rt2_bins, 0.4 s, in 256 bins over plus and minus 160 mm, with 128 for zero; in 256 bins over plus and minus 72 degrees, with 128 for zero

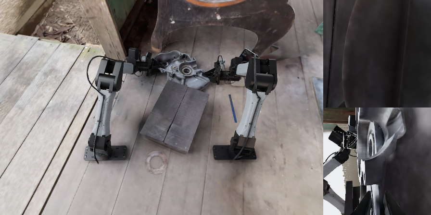R 451 -216 44, 22 95 -22, 2 -23 -97, 15. L 519 43 35, 13 -96 -25, 8 -24 97, 35. Camera -198 40 850, 47 0 -88, 0 -100 0

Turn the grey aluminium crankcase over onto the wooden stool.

0 128 128 129 128 128 128 234 128 128 127 128 128 129 181
